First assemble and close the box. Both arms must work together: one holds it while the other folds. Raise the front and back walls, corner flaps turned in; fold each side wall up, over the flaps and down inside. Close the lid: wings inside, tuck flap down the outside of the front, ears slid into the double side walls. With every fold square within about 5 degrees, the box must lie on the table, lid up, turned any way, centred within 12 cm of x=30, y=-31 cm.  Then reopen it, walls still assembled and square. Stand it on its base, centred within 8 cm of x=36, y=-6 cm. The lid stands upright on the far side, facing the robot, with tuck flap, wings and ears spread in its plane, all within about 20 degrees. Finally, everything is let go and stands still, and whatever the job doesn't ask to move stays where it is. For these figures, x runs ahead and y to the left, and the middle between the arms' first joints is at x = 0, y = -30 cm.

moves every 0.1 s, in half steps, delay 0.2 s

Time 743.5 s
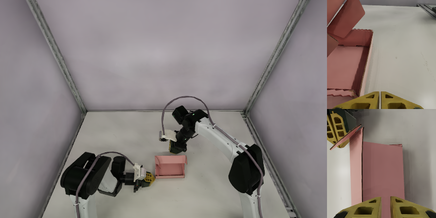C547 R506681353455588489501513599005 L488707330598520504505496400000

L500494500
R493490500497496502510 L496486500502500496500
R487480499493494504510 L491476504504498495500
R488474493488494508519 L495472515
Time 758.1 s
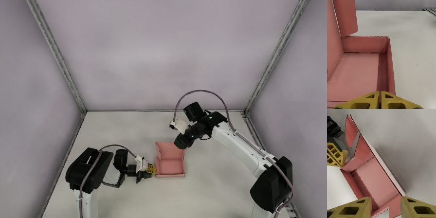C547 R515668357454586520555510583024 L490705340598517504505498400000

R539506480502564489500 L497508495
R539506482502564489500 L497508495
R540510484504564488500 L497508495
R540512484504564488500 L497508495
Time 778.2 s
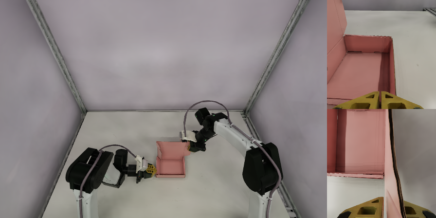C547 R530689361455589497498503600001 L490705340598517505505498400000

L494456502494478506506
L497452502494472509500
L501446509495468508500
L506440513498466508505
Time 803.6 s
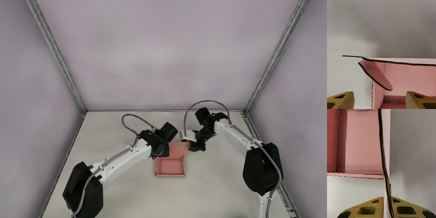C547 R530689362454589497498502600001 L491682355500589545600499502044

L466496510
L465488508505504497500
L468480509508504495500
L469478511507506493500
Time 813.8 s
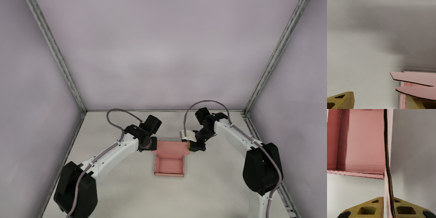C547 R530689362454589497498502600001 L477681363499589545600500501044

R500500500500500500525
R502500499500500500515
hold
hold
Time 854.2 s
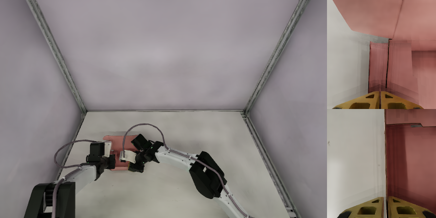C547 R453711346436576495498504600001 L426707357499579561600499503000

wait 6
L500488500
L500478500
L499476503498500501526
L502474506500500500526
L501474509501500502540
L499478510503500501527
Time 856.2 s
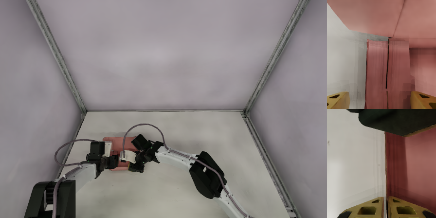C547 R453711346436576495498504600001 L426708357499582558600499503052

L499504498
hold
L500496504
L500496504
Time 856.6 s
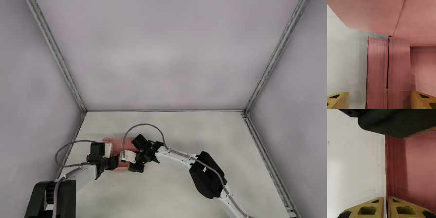C547 R453711345436576495498504600001 L426709357499581558600499503052

L499498503
L499498503
L499498503
L499496503
L499496503
L499496503
L499496503
L499498503
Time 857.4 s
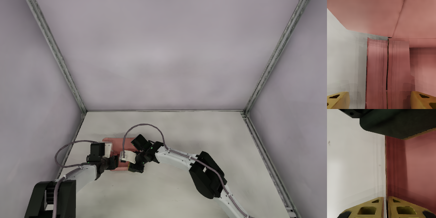C547 R453711345436576495498504600001 L426709357499581559600499503052

L499496503
hold
hold
L499492503
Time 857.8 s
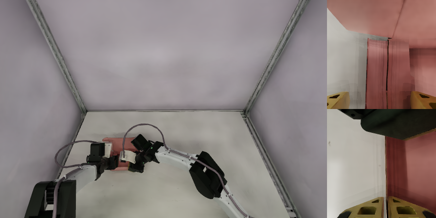C547 R453710345436576495498504600001 L426709357499580559600499503052

L499488506
L498488508503500501495
L498488511503500501495
L498492511503500501494
L498498511
L498500511
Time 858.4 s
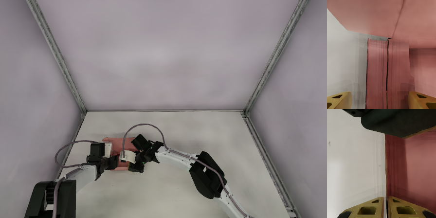C547 R453710345436576495498504600001 L426709357499580559600499503047

L498504508
L498504504
L497506502
L497506499
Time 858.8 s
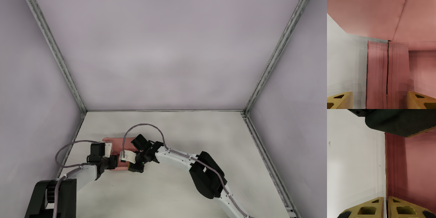C547 R453710345436576495498504600001 L426709358499580560600499502045

L497506499
L497504499
L499504498
L500504500
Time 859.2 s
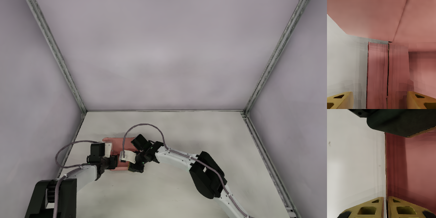C547 R453710345436576495498504600001 L426709358499579561600499502045

L499504498
L499504498
L499504498
L499504498
L500504500
L499504498
L499504498
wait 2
L498504501
L498506501
L497508502
L497506502
L497504502
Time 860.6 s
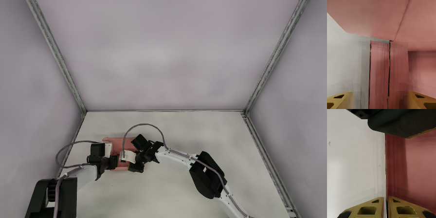C547 R453710345436576495498504600001 L426710358499580560600499503045

hold
hold
hold
hold
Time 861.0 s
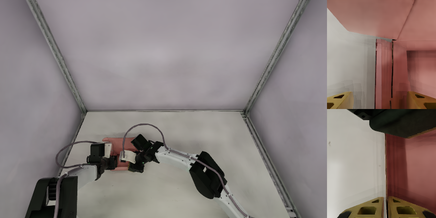C547 R453710345436576495498504600001 L425711358499580560600499503045

L505500504500500500495
L509500503500500500495
L515498505500500500494
L517496504500498500494
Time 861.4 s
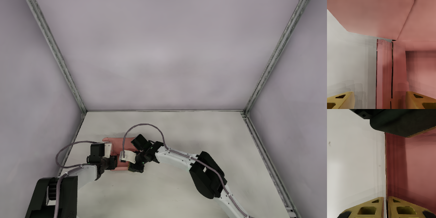C547 R453710345436576495498504600001 L425711358499580560600499503042

L519496504500498500494
L519496504500496500494
L512496504500496500494
L508496505500494500494
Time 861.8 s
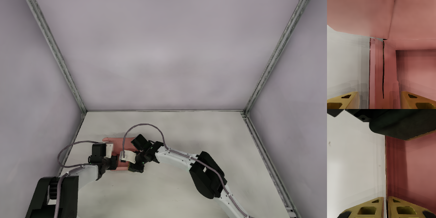C547 R453710345436576495498504600001 L428711358501580560600499501034

L502496503500494500494
L502496503501494502494
L502494503501494502494
L502496503501496502494
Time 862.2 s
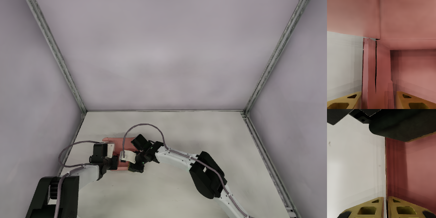C547 R453710345436576495498504600001 L429711358501580560600498501025

L502496503501496502494
L502494503501496502494
L502494503
L502496503
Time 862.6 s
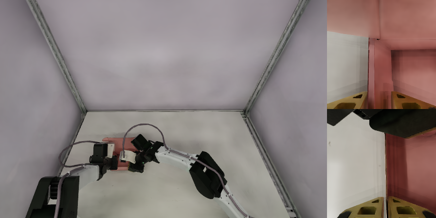C547 R453710345436576495498504600001 L429711358501580560600498501017

L502496503
L502494503
L502496503
L502496503
L502496503
L502496503
L502496503
L500496504
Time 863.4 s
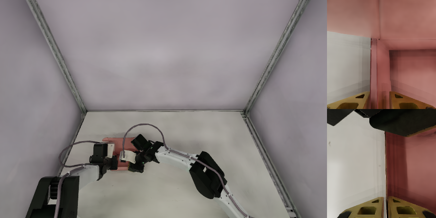C547 R453710345436576495498504600001 L429711358501580560600498501014

L499494503
L499494503
L499496503
L500496504
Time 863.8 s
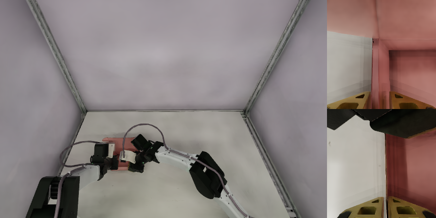C547 R453710345436576495498504600001 L429711358500580560600499502014

L500496504
L500494504
L499496503
L500494504
L499496503
L499496503
L499496503
L498496504
L496498505
L496498505500498500495
L493498504500498500495
L496496505
L499496506
L498494504502500499509
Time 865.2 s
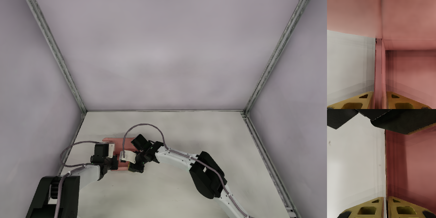C547 R453710345436576495498504600001 L429712358498580560600500503009

L498492504502500499509
L497484502501500497508
L497476499
L498464497
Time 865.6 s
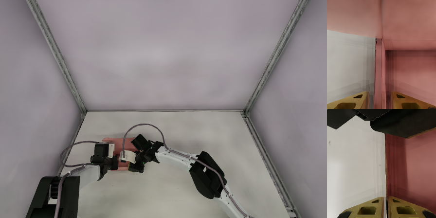C547 R453710345436576495498504600001 L429712358498580560600500503018

L500452496
L499444498
L498446501
L499462498502500499495
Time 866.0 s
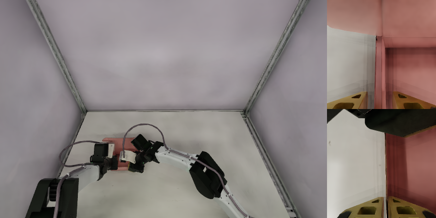C547 R453710345436576495498504600001 L429710357499581559600500503020

L498474497499500498495
L498480497499500498494
L499478498501502497494
L498476501502502499495
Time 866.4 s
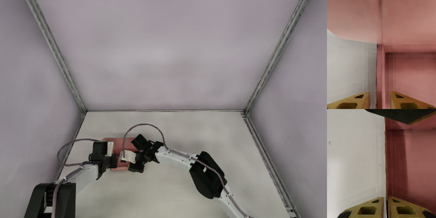C547 R453710345436576495498504600001 L429707357499580560600500503015

L499476503
L498476504
L498474504
L498474504
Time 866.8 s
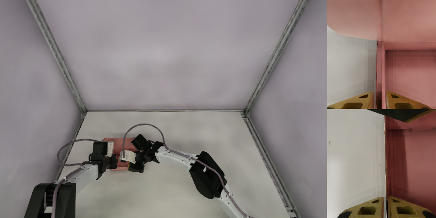C547 R453710345436576495498504600001 L429707357499581559600500503009

L498474504503500498495
L498474504503500498495
L498474504503502498495
L498474504503502498495
L500474504503502498495
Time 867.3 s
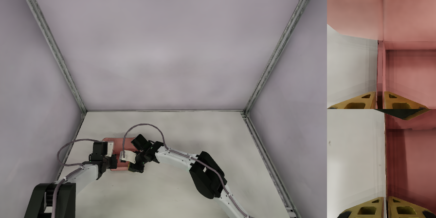C547 R453710345436576495498504600001 L428707357498581559600500503006

L500474504503500498507
L498474504
L498474504
L499474506
L500474504
L499474506
L500474504
L500474504
L500474504
L498474504
L498474504
L500476504
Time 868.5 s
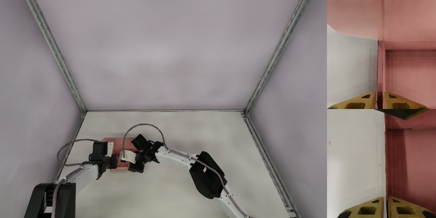C547 R453710345436576495498504600001 L428707357498581559600500503006

L500478504
L500478504
L500478504
L500478504
L500478504
L500478504
L502480506
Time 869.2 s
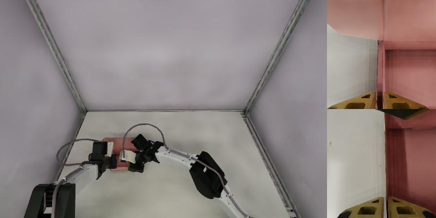C547 R453710345435576495498505600001 L428706357498581559600500504006

R502506503 L502484506
R503508501 L503490505
R503510501 L504492507
R503510501 L504492507
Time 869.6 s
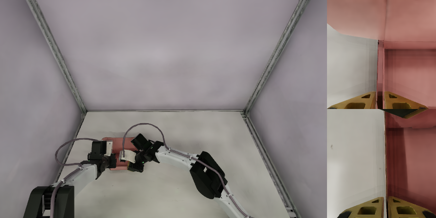C547 R452709345434575495498504600001 L428705357498581559600500504006

R503510501 L504492507
R503510501 L504492507
R503510501 L503498505
R503510501 L503502505
R503510501 L503508505
R503510501 L503512505
R503510501 L503514505
R503510501 L505516504
R504510500 L504518502
R504510500 L504518502
R503510498 L503518501
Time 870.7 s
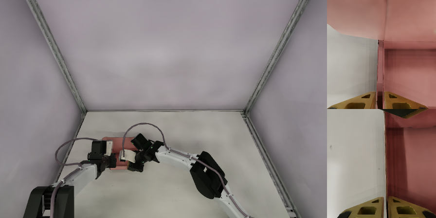C547 R452709346435575496498503600001 L428704357498581559600500504006

R503510498 L504518502
R503510498 L504518502502502499515
R503510498 L503518501502502499515
R503512498 L502520499502502499509
R503512498 L501524494
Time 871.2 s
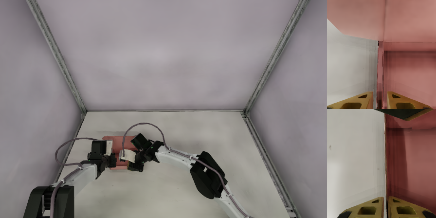C547 R452709346435576496498503600001 L428704358498580560600500504015

R503510498 L500524493
R503510498 L499526491
R503510498 L501520490
R503510498 L500512488
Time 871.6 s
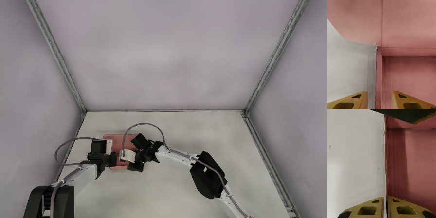C547 R452709346435576496498503600001 L428703359499579562600499503020

R503510498 L500508488
R503510498 L498504489
R503510498 L500508488494500502500
R503510498 L498512489493500500500
R503510498 L499514491493500500500
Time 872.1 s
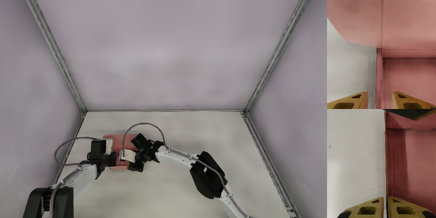C547 R452709346435576496498503600001 L428702359499578562600499503020

R503510498 L499514491
R503510498 L499514491
R501508497 L499514491
R503510498 L499514491
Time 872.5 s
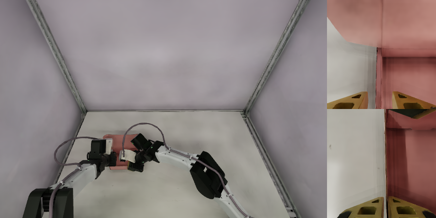C547 R452709346435576496498503600001 L428702358499579562600499503020

R502510499 L497514492
R502508499 L498512494
R502508499 L498512494
R502508499 L498512494
R502508499 L498512494
R502508499 L498512494
R502508499 L498512494
R502508499 L498512494
R502508499 L498512494
R502508499 L498512494
R502508499 L500510496
R502508499 L500510496
R501508497 L500510496
R501508497 L500510496
R501508497 L500510496
R502506499 L498510497
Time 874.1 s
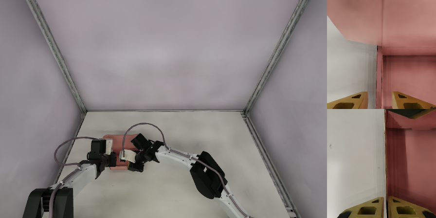C547 R452709346435576496498504600001 L428702358499579561600499503020

L500510496
L500510496
L500510496
L500510496498500501495
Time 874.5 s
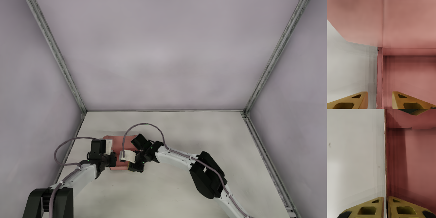C547 R453710346435576496498504600001 L428702358499579561600499503020

L500510496498500501495
L500510496498500501494
L500510496498500501494
L500510496497500499495
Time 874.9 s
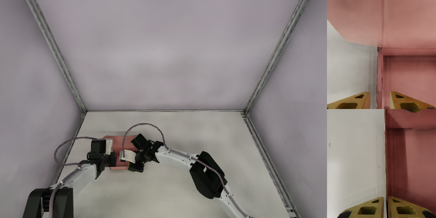C547 R453710346435576496498504600001 L428702358499579561600499503015

L500510496498500501495
L500510496498500501495
L500508496498500501495
L499508498
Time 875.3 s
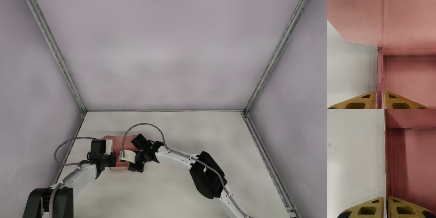C547 R453710346435576496498504600001 L428703358499579561600499503003

L499508498
L499508498
L499510498498500501507
L500514500
L500516500
L500516500
L501512502
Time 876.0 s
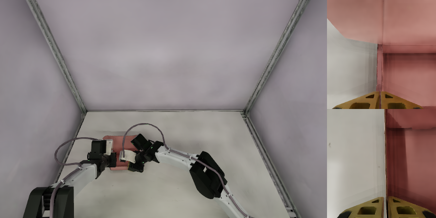C547 R453710346435576496498504600001 L428704357499580560600499503000

L499508503
L499508503
L500510500
L500508500
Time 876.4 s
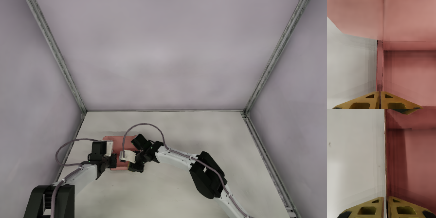C547 R453710345435576496498504600001 L428706357499580559600499503000

L500508500
L500508500
L500508500
L499508498
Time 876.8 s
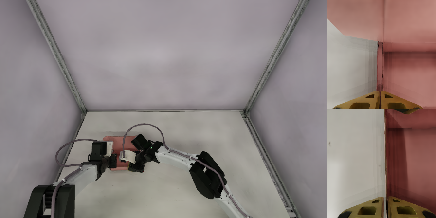C547 R453710345436576496498504600001 L428706357499580560600499503000

L501508497
L501508497
L501508497
L501508497
L501508497
L499508498
L498508497
